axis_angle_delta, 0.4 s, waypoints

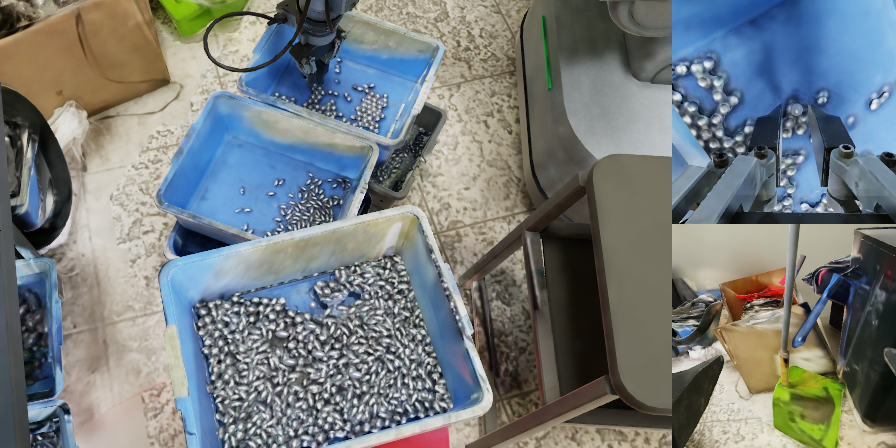R 412 -322 523, 92 27 -28, 28 -96 -2, 101. L 427 88 201, 7 -6 -100, -71 -71 -1, 17. Camera 365 824 1121, 1 -46 -89, -100 -6 2

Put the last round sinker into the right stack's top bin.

left position: -0.5 6.9 12.1; rotation: -0.86 0.51 0.08 0.3; gripper: 1.8
